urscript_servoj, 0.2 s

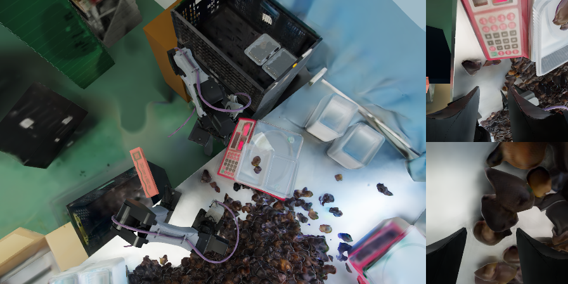R joints 1 79 37 -47 -17 -84, 195 -210 20, 2 30 -95, 100 -8 0, 59. L joints -37 40 55 -82 -11 -114, 119 140 195, 41 -8 -91, 89 -16 42, 32. Camera 168 -67 1058, -9 21 -97, 91 41 0
servoj([0.0145, 1.3806, 0.6471, -0.8132, -0.3020, -1.4667]) # right
rq_move(82) # right
servoj([-0.6481, 0.7025, 0.9605, -1.4327, -0.1838, -1.9948]) # left
rq_move(160) # left

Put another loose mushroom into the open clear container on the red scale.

servoj([0.0148, 1.3815, 0.6281, -0.7862, -0.3015, -1.4482]) # right
rq_move(91) # right
rq_move(161) # left
